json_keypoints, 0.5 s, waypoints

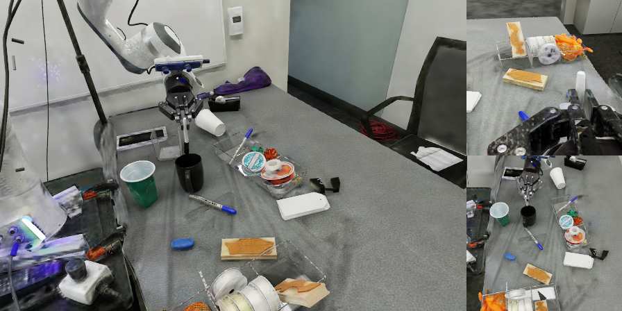R 433 -18 234, -24 -89 -39, -97 23 6, 10. Camera 246 -734 615, 34 75 -56, 89 -46 -7
{"arm": {"points": [461.6, 89.0, 280.7, 447.3, -21.3, 233.4, 418.6, -14.4, 235.2]}}

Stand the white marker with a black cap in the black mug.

{"arm": {"points": [458.6, 95.1, 282.0, 438.2, -15.9, 240.0, 418.9, -10.7, 240.6]}}
